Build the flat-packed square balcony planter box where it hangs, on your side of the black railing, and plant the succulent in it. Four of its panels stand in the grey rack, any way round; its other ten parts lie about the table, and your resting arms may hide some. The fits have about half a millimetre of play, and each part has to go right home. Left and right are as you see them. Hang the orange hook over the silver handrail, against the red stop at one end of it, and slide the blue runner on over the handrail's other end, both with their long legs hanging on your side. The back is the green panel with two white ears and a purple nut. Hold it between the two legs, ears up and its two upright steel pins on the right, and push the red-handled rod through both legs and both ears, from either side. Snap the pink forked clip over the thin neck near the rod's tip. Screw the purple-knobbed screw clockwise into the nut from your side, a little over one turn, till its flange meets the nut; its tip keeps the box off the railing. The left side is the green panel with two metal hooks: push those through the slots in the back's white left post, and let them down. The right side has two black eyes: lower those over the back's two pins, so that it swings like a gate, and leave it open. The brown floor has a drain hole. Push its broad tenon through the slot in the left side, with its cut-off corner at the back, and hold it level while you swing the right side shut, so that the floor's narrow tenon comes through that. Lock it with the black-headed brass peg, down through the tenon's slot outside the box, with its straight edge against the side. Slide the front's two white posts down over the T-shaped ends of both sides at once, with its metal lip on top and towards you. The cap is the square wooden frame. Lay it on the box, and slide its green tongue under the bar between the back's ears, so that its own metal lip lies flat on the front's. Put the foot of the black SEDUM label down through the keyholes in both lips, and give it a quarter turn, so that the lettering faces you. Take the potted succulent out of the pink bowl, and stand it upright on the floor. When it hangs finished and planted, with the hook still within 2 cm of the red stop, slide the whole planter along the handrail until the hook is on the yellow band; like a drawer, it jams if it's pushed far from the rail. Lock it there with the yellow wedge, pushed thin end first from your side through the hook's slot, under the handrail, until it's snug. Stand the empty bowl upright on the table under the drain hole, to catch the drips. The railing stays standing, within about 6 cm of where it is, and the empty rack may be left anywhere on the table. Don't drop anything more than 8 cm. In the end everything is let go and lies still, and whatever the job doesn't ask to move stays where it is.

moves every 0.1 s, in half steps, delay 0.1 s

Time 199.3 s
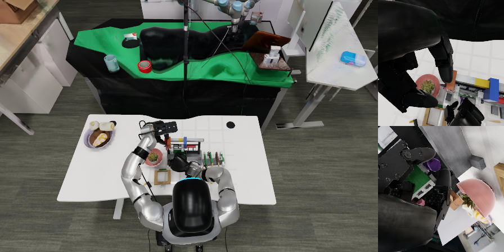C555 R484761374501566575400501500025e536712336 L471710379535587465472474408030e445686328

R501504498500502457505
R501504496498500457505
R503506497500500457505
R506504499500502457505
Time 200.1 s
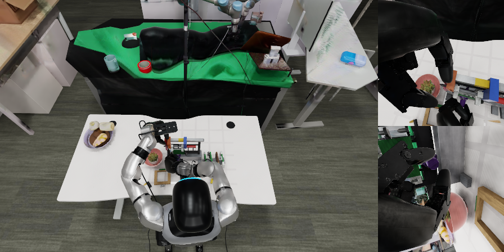C555 R483762373530559575411546500025e526704338 L471710379535587465472474408030e445686328

R510502508500506457505
R512500507500506457505
R512500509501506459505
R512498509502504473505
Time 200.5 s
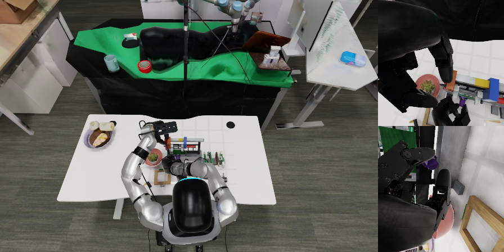C555 R483762372547548574428570500025e519703336 L471710379535587465472474408030e445686328

R513496511503504487505
R510498508501502496505
R506496509501502498505
R504496509501502498505
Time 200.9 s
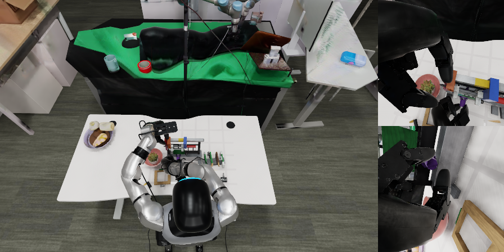C555 R484763372549546574432573500026e517703334 L471710379535587465472474408030e445686328

R504494509504502499505
R504496507504502499505
R503498503502500500505
R503498503502500500505
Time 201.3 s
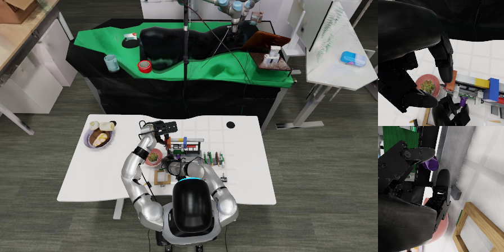C555 R484762373550545574432574501026e517703334 L471710379535587465472474408030e445686328

R500500502500500500505
R500500502500500500505
R500500502500500500505
hold
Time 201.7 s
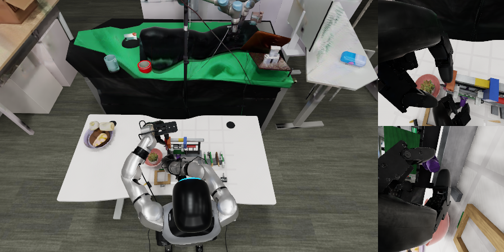C555 R485762374550544574432574502026e517703334 L471710379535587465472474408030e445686328

hold
R500502498500500500472
R500502498500500500472
R500500500500500500483
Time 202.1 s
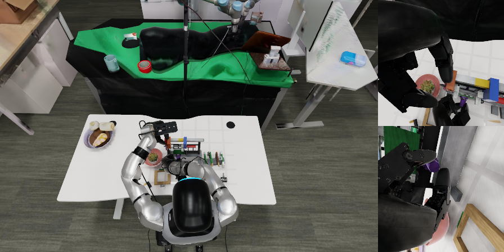C555 R485762374550544574432574502018e517703334 L471710379535587465472474408030e445686328

R500502498500500500487
R500502498500500500487
R500502498500500500487
R500502500499500515490
R500502502500500529490
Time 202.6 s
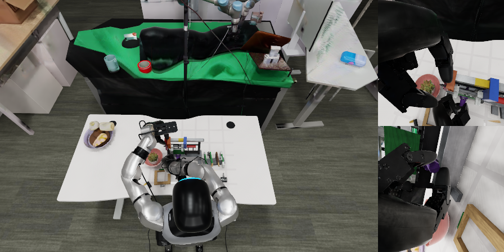C555 R485762374550544574432573502017e517703335 L471710379535587465472474408030e445686328

R498502500499500539490
R498502499499498541490
R498502499499496541490
R497500497499496541490
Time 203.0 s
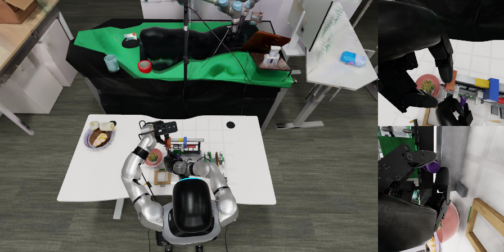C555 R485762374537556574416554502016e524703337 L471710379535587465472474408030e445686328

R495500497500498543490
R493498497500498543490
R493498497499498541490
R495498495499496541490
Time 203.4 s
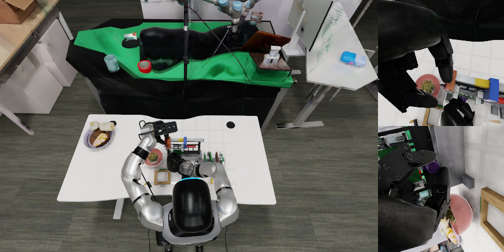C555 R485762374523563574406533501016e530706338 L471710379535587465472474408030e445686328

R495498495499496541490
R495498495499498541490
R495498497499498541490
R495498497497498542490
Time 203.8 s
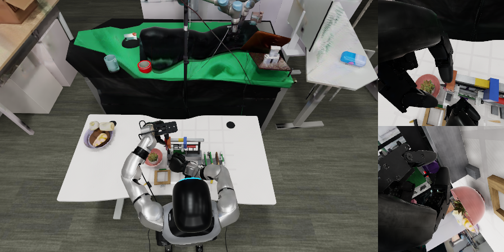C555 R484762374506566575400509500016e535711336 L471710379535587465472474408030e445686328

R495498497497498542490
R495498497495498542490
R496498499495498542490
R496498499495498542490
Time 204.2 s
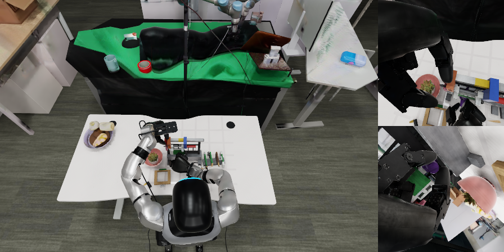C555 R484761374488566575401484499016e537716333 L471710379535587465472474408030e445686328

R498498500496500528490
R498498500497502513490
hold
hold
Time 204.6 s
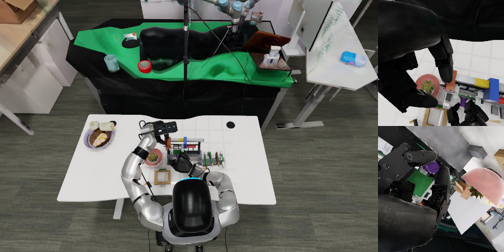C555 R484761374479564574404471498016e537720331 L471710379535587465472474408030e445686328

hold
R498498499499502502520
R498498499499500502520
R500498498499500502516
R498498499499500502511
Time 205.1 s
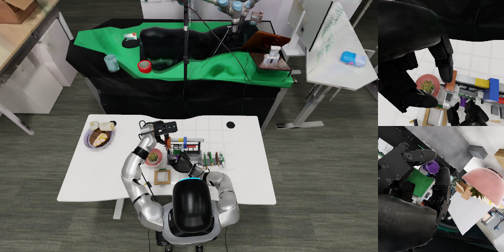C555 R484761374479564574405470499022e537720331 L471710379535587465472475408030e445686328

R498498499500500500509
R500500502500500500507
R500500500500500500506
R500500502500500500506
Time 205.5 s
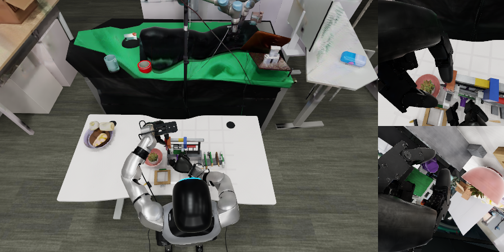C555 R484761374479564573405469499025e537720331 L471710379535587465472475408030e445686328

R500500500500500500505
R500500502502500500505
R500500500500500500505
R502500501500500500505
R500500498500500500505
R500500498500500500505
R500500500500500500505
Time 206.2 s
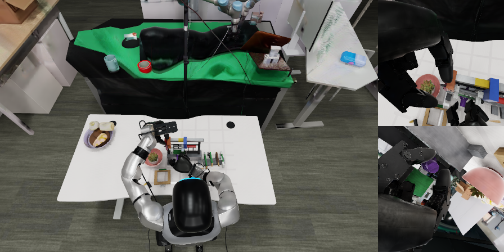C555 R484761374479564574405469499025e537720331 L471710379535587465472475408030e445686328

R500500500500500500505
R500500500500500500505
R502498501501500487505
R505498503500502475505
R500496500500500465505
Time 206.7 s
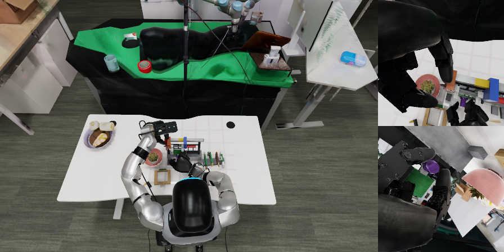C555 R485761374484566573403475501025e537718332 L471710379535587465472475408030e445686328

R499500496502498463505
R499500496502498463505
R501502498502500463505
R502500500503500477505
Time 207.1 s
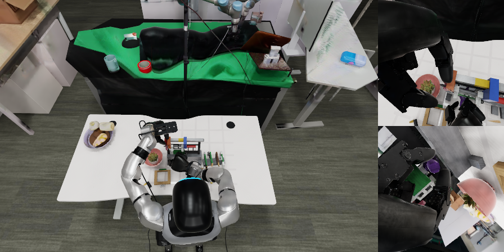C555 R485761374499568573400497501025e537714335 L471710379535587465472475408030e445686328

R500500500502498489505
R498498500501498498505
R498496500501498498505
R499496502504498499505
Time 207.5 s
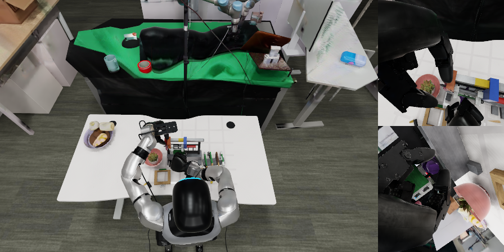C555 R485761374502569573400502501025e536712336 L471710379535587465472475408030e445686328

R496496501504498499505
R499496502502498500505
R498498500502498500505
R500498502500500500505
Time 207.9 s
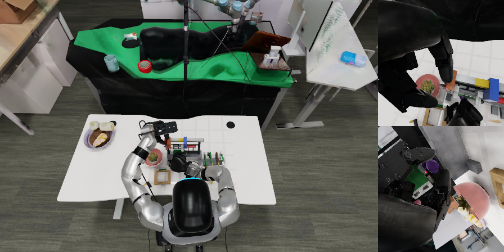C555 R484761374501568573400502500025e536712336 L471710379535587465472475408030e445686328

R502498501500500500473
R500500500500500500473
R500500502500500500484
R500500502500500500488
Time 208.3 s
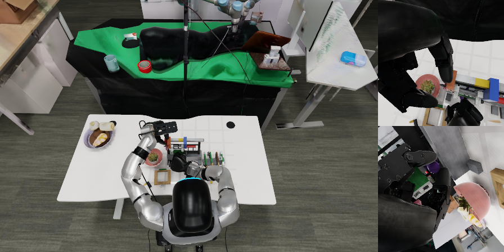C555 R484761374501568573400502500016e536712336 L471710379535587465472475408030e445686328

R498500499500500500488
R500500498500500500488
R500502500500500510490
R500502500499500523490
R502502501499500531490
R502502501497502531490
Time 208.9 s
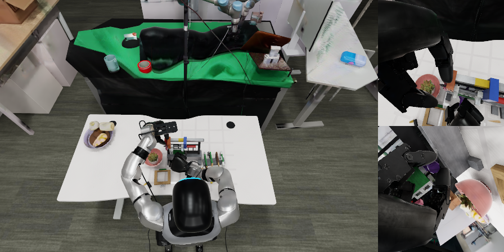C555 R484761373495567574400494499016e537714335 L471710379535587465472475408030e445686328

R502502501497502531490
R500502500497502531490
R500502500497502521490
R502502501498502511490
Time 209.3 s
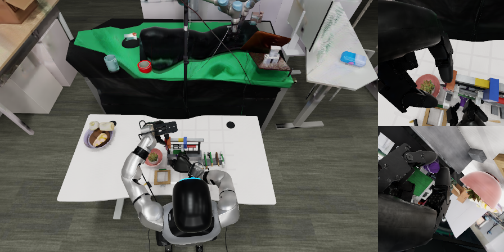C555 R485761374483565574403476499016e538718333 L471710379535587465472475408030e445686328

hold
hold
hold
R502502500498502500520
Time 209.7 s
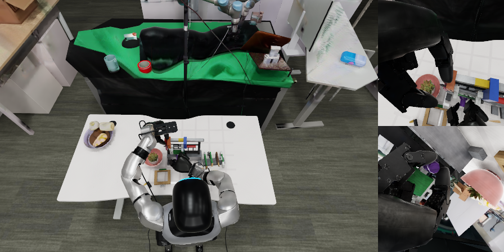C555 R484761374481565574404474498016e538719332 L471710379535587465472475408030e445686328

R502502500498502500520
R500502500498502500516
R500502500498502500511
R502502500500500500508
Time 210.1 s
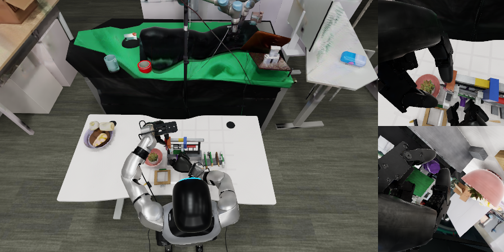C555 R485761374482565574404473500023e538719332 L471710379535587465472475408030e445686328

R500500498500500500507
R500500498500500500506
R500500500500500500506
R498500499500498500506
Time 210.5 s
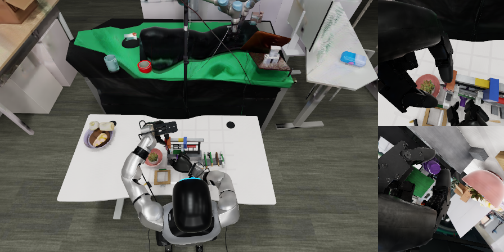C555 R485761374482565574404473500025e538719332 L471710379535587465472475408030e445686328

R498500500500498498505
R500500500500498500505
R500500500500500500505
R500498500500500500505
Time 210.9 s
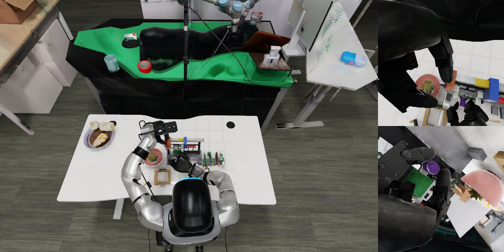C555 R485761374482566573404473500025e538719332 L471710379535587465472475408030e445686328

R500498500500500500505
R498498500501500487505
R499496502501502477505
R500498500500500471505
R501502498499500469505
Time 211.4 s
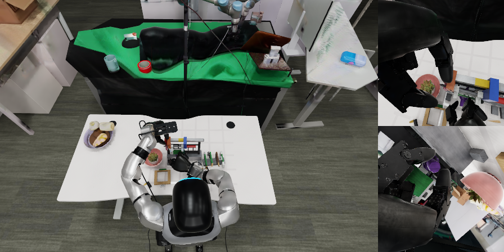C555 R484760374488567573402481501025e537717333 L471710379535587465472475408030e445686328

R503504497501500467505
R503502497501500467505
R501502498501500479505
R499502496500498490505
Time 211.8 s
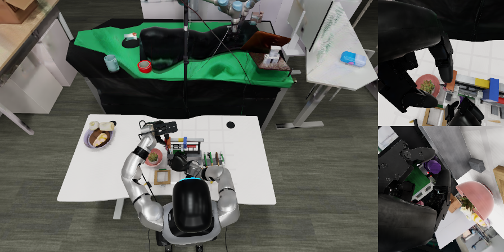C555 R484761374501568573400499501025e536712336 L471710379535587465472475408030e445686328

R500502498501500498505
R500500500501498498505
R500498502502500500505
R500500500500500500505
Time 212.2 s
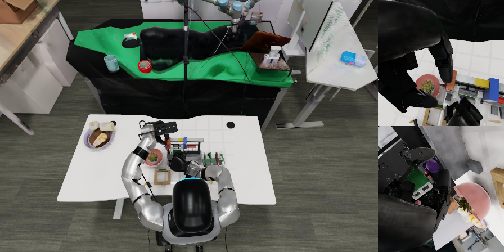C555 R484761374502568573400502501025e536712336 L471710379535587465472475408030e445686328

R500498502500500500505
R500498502500500500505
R500498500500500500473
R500498502500500500473
R500498502500500500484
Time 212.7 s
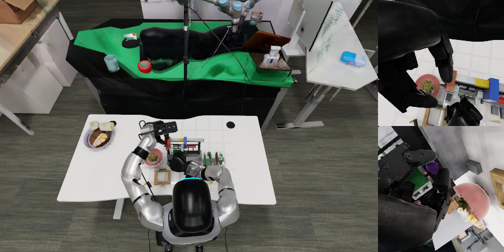C555 R484761374502568573400502501017e536712336 L471710379535587465472475408030e445686328

R500498502500500500488
R500498500500500500488
R500498500500500500488
R500500502501500512490
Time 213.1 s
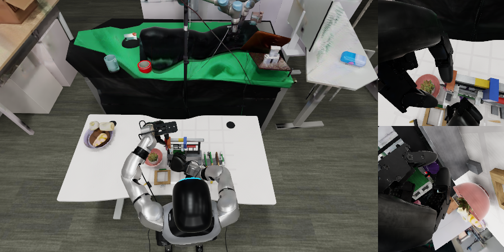C555 R484761374502569573400503501016e536712336 L471710379535587465472475408030e445686328

R500502502501500522490
R500502502501500531490
R502502501499502531490
R500502500499502531490
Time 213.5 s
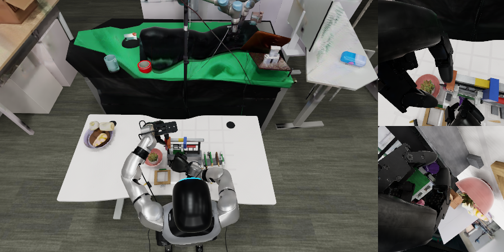C555 R484761374492567573401490499016e537715334 L471710379535587465472475408030e445686328

R500500500499500531490
R500500500499500521490
R498500499498500511490
hold
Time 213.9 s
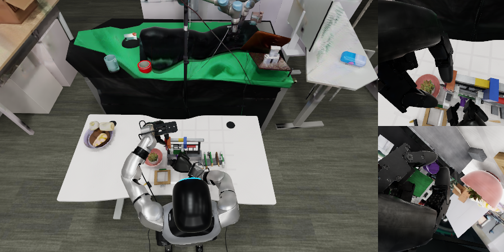C555 R485761374482566573403475499016e538718332 L471710379535587465472475408030e445686328

hold
hold
R500502498499502502521
R500502498499502502521
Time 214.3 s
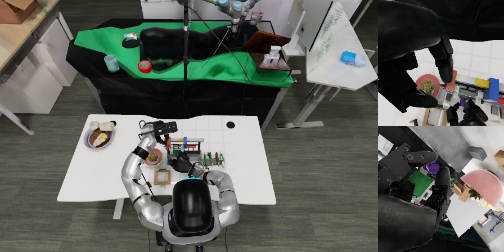C555 R484761374482565573403474499016e538718332 L471710379535587465472475408030e445686328

R500502500498502500517
R500504498498500500511
R499504496498500500508
R499504496498498500507
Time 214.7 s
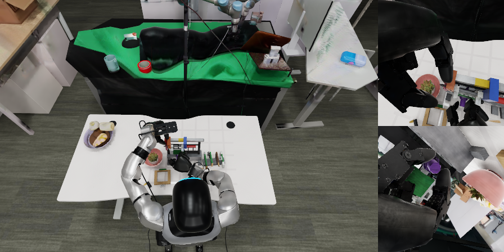C555 R485761374482565574404473500024e538719332 L471710379535587465472475408030e445686328

R500502498500498500506
R500500500500500500506
R500500500500500500506
R500500500500500500505
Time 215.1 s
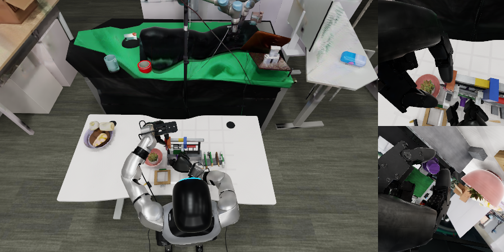C555 R485761374482566573404473500025e538719332 L471710379535587465472475408030e445686328

R502500501500500498505
R500500500500500500505
R500500500500500500505
R500500500500500500505
R500500500500500500505
R500498500500500484505
R500496500501500469505
R497496495501498461505
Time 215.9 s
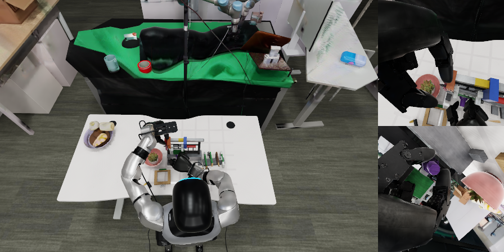C555 R484761374486567573402478501025e537717333 L471710379535587465472475408030e445686328

R501500496502498456505
R503504495500500457505
R503504497500500457505
R501504496500498471505
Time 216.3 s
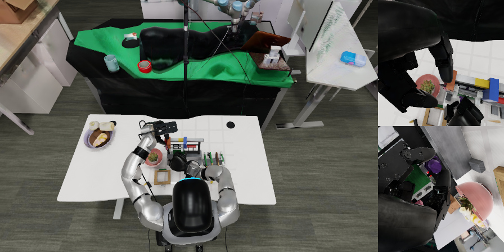C555 R484761374503568573400503502025e536712336 L471710379535587465472475408030e445686328

R501502498501498485505
R501502498501498496505
R498498500503498497505
R499496502504498499505
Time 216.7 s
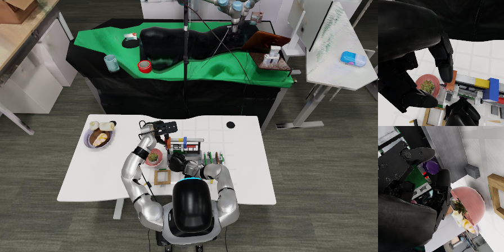C555 R484761374509568572401512501025e535710337 L471710379535587465472475408030e445686328

R499496502502498500505
R499496502502498500505
R500496502502500500505
R500498502500500500505
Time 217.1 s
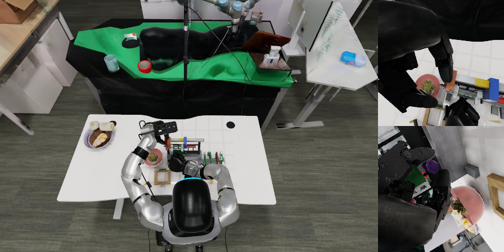C555 R484761373509568573401513500025e535710337 L471710379535587465472475408030e445686328

R500500502500500500505
R500500502500500500473
R500500500500500500473
R500500500500500500484
